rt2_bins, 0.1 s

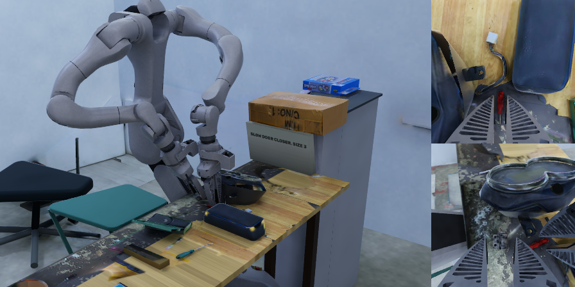R 234 -105 31, 31 37 -87, 82 -57 5, 56. L 320 -155 35, 8 5 -100, -21 -98 -7, 22. Camera 882 -1666 849, -33 88 -34, 94 35 0

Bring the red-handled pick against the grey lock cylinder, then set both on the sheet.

0 128 128 127 128 128 128 136 127 128 126 128 128 128 210
